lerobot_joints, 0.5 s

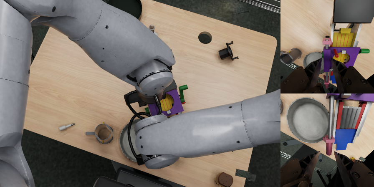R joints -13 -83 -42 -109 149 11 -64, 177 -25 84, 1 -18 -98, 58 -80 15, 39. L joints -8 -75 54 -101 155 -14 33, 305 64 115, -6 -4 -100, 61 -79 0, 26. Camera 93 23 937, 27 9 -96, 33 -95 0
{"right_j1.pos": -12.6, "right_j2.pos": -82.9, "right_j3.pos": -42.3, "right_j4.pos": -108.6, "right_j5.pos": 149.2, "right_j6.pos": 10.6, "right_j7.pos": -64.0, "right_grip.pos": 50, "left_j1.pos": -8.2, "left_j2.pos": -74.8, "left_j3.pos": 54.3, "left_j4.pos": -100.8, "left_j5.pos": 154.6, "left_j6.pos": -13.6, "left_j7.pos": 33.2, "left_grip.pos": 33}

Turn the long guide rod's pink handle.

{"right_j1.pos": -9.2, "right_j2.pos": -68.6, "right_j3.pos": -43.9, "right_j4.pos": -109.3, "right_j5.pos": 137.0, "right_j6.pos": 24.7, "right_j7.pos": -38.9, "right_grip.pos": 57, "left_j1.pos": -8.2, "left_j2.pos": -74.8, "left_j3.pos": 54.3, "left_j4.pos": -100.8, "left_j5.pos": 154.6, "left_j6.pos": -13.6, "left_j7.pos": 33.2, "left_grip.pos": 32}
